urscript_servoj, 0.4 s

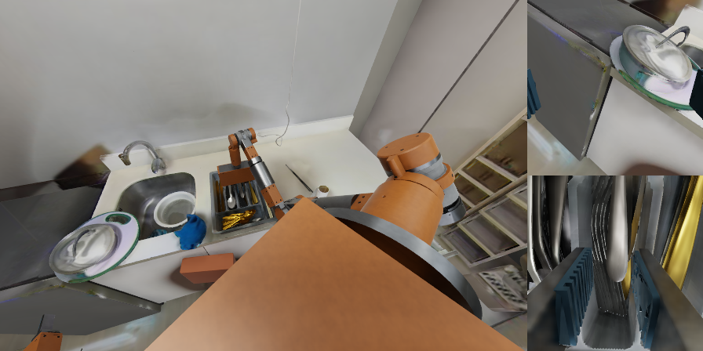R joints 132 -92 -78 -80 -11 119 16, 497 -333 82, 3 -1 -100, -48 -87 -1, 23. L joints -66 -94 101 -131 15 40 -24, 467 383 146, 93 -1 -36, 9 -96 27, 88. Torso joints 310. Base. Head -45 48. Camera 41 -42 755, 48 -47 -74, -71 -71 -1
servoj([2.3082, -1.6040, -1.3617, -1.3897, -0.1955, 2.0712, 0.2721]) # right
rq_move(188) # right
servoj([-1.1565, -1.6439, 1.7544, -2.2916, 0.2642, 0.6967, -0.4160]) # left
rq_move(0) # left
set_torso([0.310])
set_base([0.000, 0.000, 0.0000])
set_head([-0.7863, 0.8378])

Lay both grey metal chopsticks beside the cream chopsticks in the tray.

servoj([2.3311, -1.4739, -1.3164, -1.4980, -0.1290, 2.2483, 0.1020]) # right
rq_move(193) # right
set_base([0.000, 0.000, 0.0015])
